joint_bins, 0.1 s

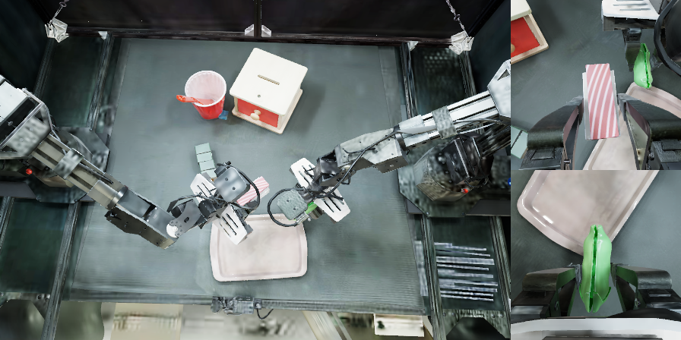R joints 10 -1 37 13 38 -37, -100 -130 61, -19 24 -95, 78 63 0, 31. L joints -31 16 11 -119 -60 76, -96 -5 143, 52 -62 -59, -76 -65 1, 34. Camera -311 -21 878, 34 1 -94, 4 -100 0

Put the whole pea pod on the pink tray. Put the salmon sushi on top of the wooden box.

130 132 123 129 129 124 48 134 124 132 128 130 130 63
